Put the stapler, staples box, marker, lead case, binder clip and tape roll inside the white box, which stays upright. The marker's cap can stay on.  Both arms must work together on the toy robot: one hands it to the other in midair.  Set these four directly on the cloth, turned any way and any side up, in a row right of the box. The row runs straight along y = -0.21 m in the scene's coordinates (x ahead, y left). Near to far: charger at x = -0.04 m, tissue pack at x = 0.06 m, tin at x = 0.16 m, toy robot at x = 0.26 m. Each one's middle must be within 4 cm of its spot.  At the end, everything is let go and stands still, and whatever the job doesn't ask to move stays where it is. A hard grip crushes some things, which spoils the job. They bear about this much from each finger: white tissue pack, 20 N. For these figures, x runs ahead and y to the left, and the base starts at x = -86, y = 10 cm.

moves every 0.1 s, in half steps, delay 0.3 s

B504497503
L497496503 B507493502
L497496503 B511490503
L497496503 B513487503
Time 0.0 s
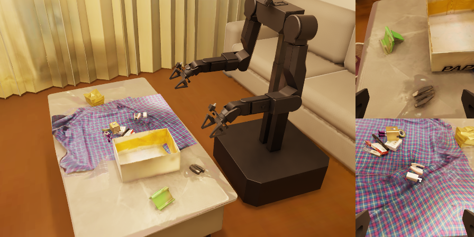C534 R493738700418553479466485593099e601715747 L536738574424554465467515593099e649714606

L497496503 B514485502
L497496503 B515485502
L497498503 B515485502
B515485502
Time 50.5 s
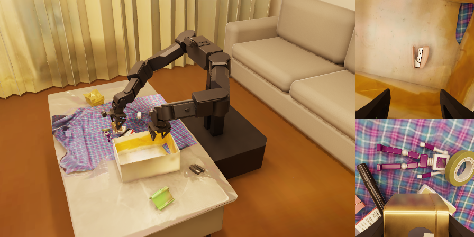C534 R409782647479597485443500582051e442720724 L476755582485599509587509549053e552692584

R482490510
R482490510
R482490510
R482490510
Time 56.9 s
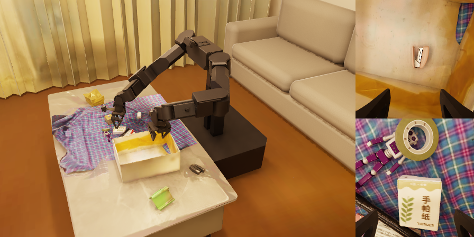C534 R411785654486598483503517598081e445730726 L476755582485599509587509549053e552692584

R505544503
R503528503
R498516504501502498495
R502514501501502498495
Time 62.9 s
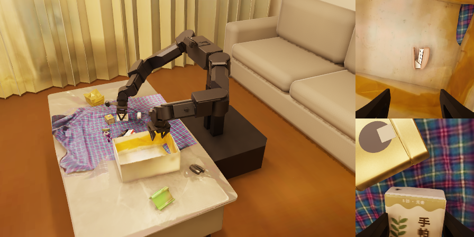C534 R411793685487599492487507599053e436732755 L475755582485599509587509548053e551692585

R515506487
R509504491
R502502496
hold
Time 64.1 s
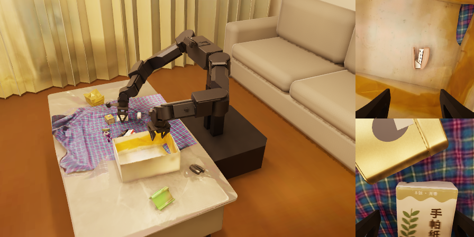C534 R413794683488599490487508599076e436732754 L475755583485599509587509549053e551691585

R469372554487476525500 L435518609500484491509
R468390575478458538500 L418530625498482490507
R475430596474452541500 L416538633501482489510
R477450593471448544500 L419542632502484490507e389502535
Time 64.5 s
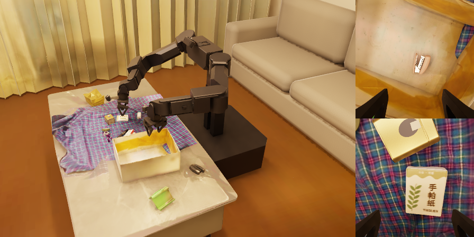C534 R413778683486598486481511598076e434725759 L469751589486599505575507565059e547688586

R486466588472448542500 L426550627501480489509e385502544
R484468592472450542500 L428548619497480488507
R475464592472454542500 L420536622500480491509
R471468597474458541500 L419542619500476491507
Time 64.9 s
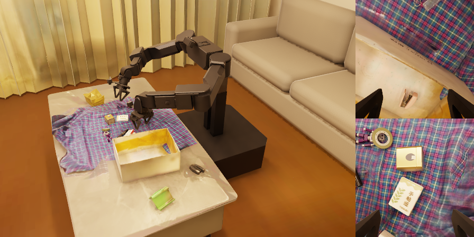C534 R407763696468584457441518579076e435721789 L451756612490599503561504579071e528689591

R470478585481466535500 L432558601500476491508e393520579
R461490581487476527500 L440562587502478492505e406518580
R467494558492486518500 L466570541497482492500
R470500548497498512500 L482578516498486495500
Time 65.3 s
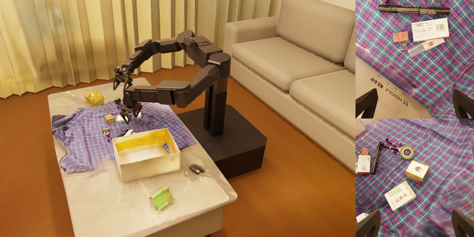C534 R407754708470560426411510544076e446717816 L434762635495600501545501589082e506691603

R483502527499500506500 L502592495499488493500
R487504523 L506592492498492495500
R489502519 L503566499
R492502518 L503546503e485516518
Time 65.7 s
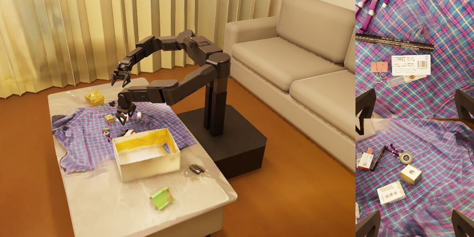C534 R403752716472550418405501532076e451714824 L427774646498600502536499593085e494696613

R492502518 L500526500e490504513
R492502518 L503514499
R493502515 L499506502
R497502507 L499506502
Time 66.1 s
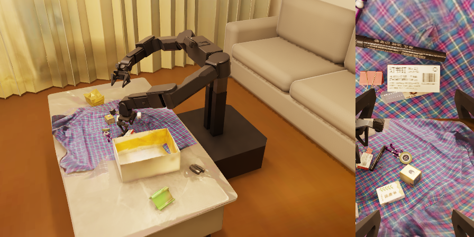C534 R403752717472550418405501532076e451714824 L428785644499600501533500594085e492701615

L499506502
L499506502
L499506502
L499504502
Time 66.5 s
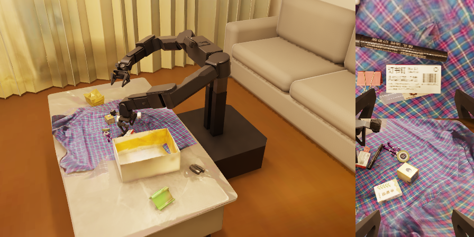C534 R402752718471550418406500533076e452713825 L428786644499600501533500594085e492701615

hold
hold
hold
hold
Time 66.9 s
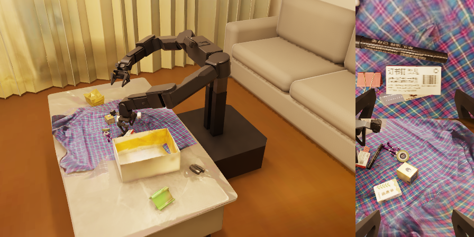C534 R402752718471550419406500534076e452713825 L428786645500600500533500594085e491702616

L499516502
L497528503
L497542501
L503554499
L506544496
L504528495
L500512496498500499495
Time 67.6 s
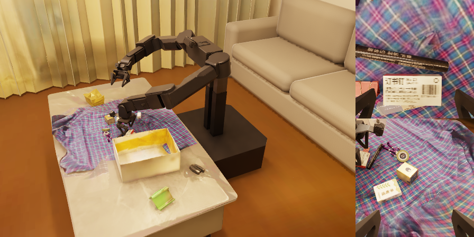C534 R402752719471550419406500534076e452713825 L426790645499600501533499594085e490704618

L501510498498502499495
L503510499500502500490
L503510499500500500490
L503508497498500499490
